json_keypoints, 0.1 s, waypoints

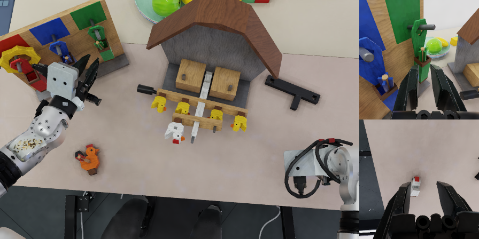R 246 -338 86, 9 -4 -99, 99 12 9, 36. L 409 151 172, 93 -30 -19, -31 -95 -3, 16. Camera 141 -49 820, 24 2 -97, 7 -100 0
{"right": {"points": [234.1, -332.9, 205.3, 217.8, -341.5, 83.5, 273.2, -335.0, 88.5]}, "left": {"points": [296.9, 187.3, 194.6, 403.3, 134.0, 171.0, 414.6, 168.2, 172.3]}}

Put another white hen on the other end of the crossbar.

{"right": {"points": [237.0, -350.6, 190.9, 213.5, -368.6, 71.1, 270.6, -368.5, 73.6]}, "left": {"points": [297.0, 187.8, 194.4, 403.1, 133.8, 170.7, 414.7, 168.5, 171.9]}}
